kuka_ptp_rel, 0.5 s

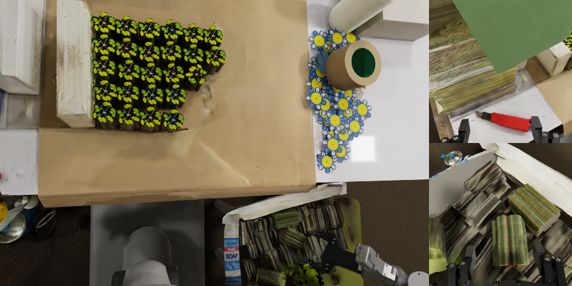R joints -83 62 30 -74 49 -43 74, 56 -447 -86, 27 75 -60, 88 -45 -17, 65. L joints 71 46 -106 -123 -58 57 -64, 259 414 284, 74 -34 -58, -41 -91 2, 71. Camera 293 -13 699, 7 -21 -98, -3 -98 21

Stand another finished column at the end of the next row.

R: PTP_REL {A1 10.74, A2 2.13, A3 -12.80, A4 3.36, A5 -3.05, A6 -0.70, A7 -4.74}
R: GRIP(65.8)
L: GRIP(70.6)
